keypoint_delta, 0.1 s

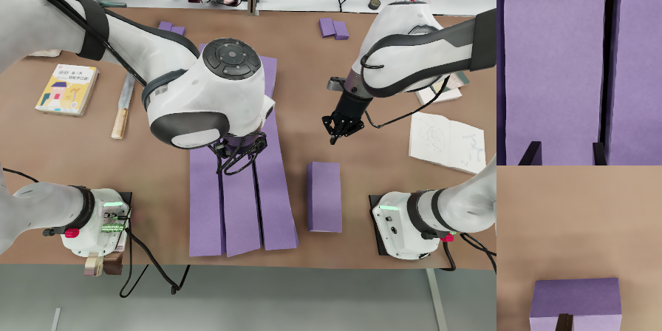R 293 572 254, -4 91 -42, 100 1 -8, 0. L -13 531 182, 3 100 -1, 99 -3 15, 39. Camera 695, 1 96 28, 100 -1 0

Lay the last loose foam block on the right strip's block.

R500529482504498497504498497 L539508438525492513517504514
